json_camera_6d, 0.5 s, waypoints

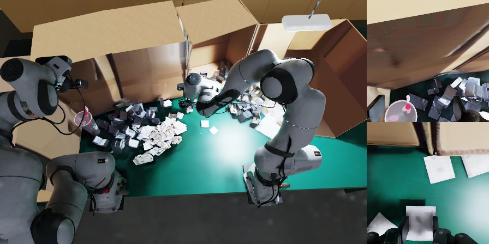R 37 -88 1287, -4 31 95, 97 -22 11, 35. L -479 -155 932, 1 -3 100, 100 -9 -1, 89. Camera 1156, -1 -44 -90
{"right": {"position": [0.037, -0.088, 1.287], "rotation": [-0.244, -0.926, 0.289, 0.969, -0.221, 0.108], "gripper": 0.035}, "left": {"position": [-0.479, -0.155, 0.932], "rotation": [-0.087, -0.996, -0.030, 0.996, -0.087, -0.013], "gripper": 0.089}}

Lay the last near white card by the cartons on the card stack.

{"right": {"position": [0.096, -0.041, 1.247], "rotation": [-0.077, -0.948, 0.309, 0.997, -0.074, 0.020], "gripper": 0.022}, "left": {"position": [-0.479, -0.155, 0.932], "rotation": [-0.087, -0.996, -0.030, 0.996, -0.087, -0.013], "gripper": 0.089}}
